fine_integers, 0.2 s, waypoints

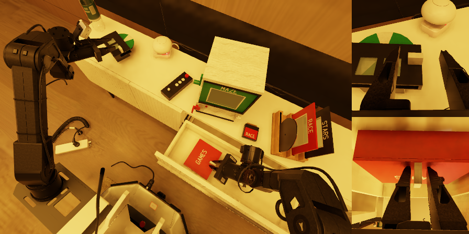R 333 -123 207, 1 56 -83, -100 2 0, 16. L 491 494 399, 91 -33 -26, -35 -94 0, 44. Camera 183 -33 919, 32 21 -92, 54 -84 0
33313,-12272,20688,-18582,19016,5756,1591,49078,49442,39933,22994,-4150,17673,4402

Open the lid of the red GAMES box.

33332,-12267,20691,-18559,19034,5756,997,49081,49443,39924,23006,-4148,17649,4378
